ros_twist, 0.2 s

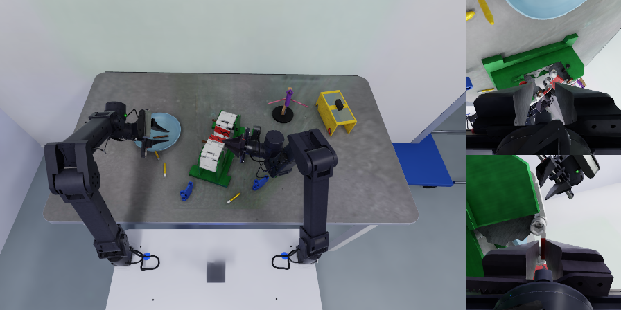R 381 -28 125, 27 96 1, 22 -8 97, 6. L 393 188 141, 23 -80 -55, 88 -6 47, 27. Camera -166 -34 928, 52 -2 -85, -1 -100 2

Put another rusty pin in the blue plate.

right_twist: {linear: {x: 0.000, y: 0.000, z: 0.000}, angular: {x: 0.00, y: 0.00, z: 0.00}}
right_gripper: {position: 0.000}
left_twist: {linear: {x: -0.066, y: -0.082, z: 0.054}, angular: {x: -0.14, y: -0.50, z: -0.26}}
left_gripper: {position: 0.028}
